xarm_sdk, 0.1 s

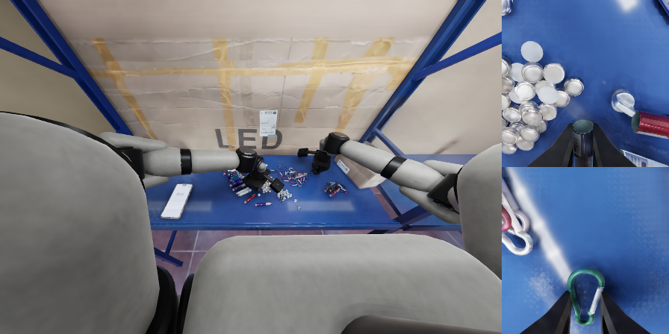R 519 -265 12, 0 1 -100, 91 -42 0, 19. L 425 29 12, 1 0 -100, -80 60 -1, 11. Base. Camera 67 59 532, 68 -1 -73, -1 -100 0
right.set_servo_cartesian([519.3, -264.9, 12.0, 179.9, -0.5, 65.0])
right.set_gripper_position(178)
left.set_servo_cartesian([424.9, 29.0, 11.8, -179.6, 0.0, -127.0])
left.set_gripper_position(106)
base.move(0.0, 0.0, 0.0)

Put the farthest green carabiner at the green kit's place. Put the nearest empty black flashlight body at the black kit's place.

right.set_servo_cartesian([519.2, -264.9, 12.0, 179.9, -0.5, 65.0])
right.set_gripper_position(122)
left.set_servo_cartesian([425.0, 29.4, 13.2, -179.6, 0.0, -127.0])
left.set_gripper_position(42)
base.move(0.1, -0.1, 0.0)
